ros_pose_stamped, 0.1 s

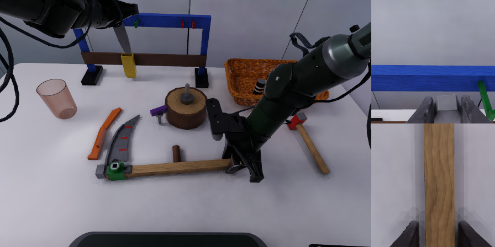R 223 -134 21, -7 26 -96, 99 10 -5, 29. L 511 155 237, 93 -7 -37, -3 -99 11, 21. Camera -19 -18 439, 65 -3 -76, 0 -100 3
right_pose: {position: {x: 0.2225, y: -0.1343, z: 0.0210}, orientation: {x: -0.667, y: -0.732, z: -0.075, w: 0.116}}
right_gripper: {position: 0.0289}
left_pose: {position: {x: 0.5109, y: 0.1554, z: 0.2375}, orientation: {x: 0.828, y: 0.020, z: 0.557, w: 0.054}}
left_gripper: {position: 0.0211}

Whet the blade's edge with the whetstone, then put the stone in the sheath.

right_pose: {position: {x: 0.2225, y: -0.1346, z: 0.0209}, orientation: {x: -0.668, y: -0.732, z: -0.075, w: 0.116}}
right_gripper: {position: 0.0282}
left_pose: {position: {x: 0.5221, y: 0.1573, z: 0.2367}, orientation: {x: 0.818, y: -0.002, z: 0.576, w: 0.001}}
left_gripper: {position: 0.0000}
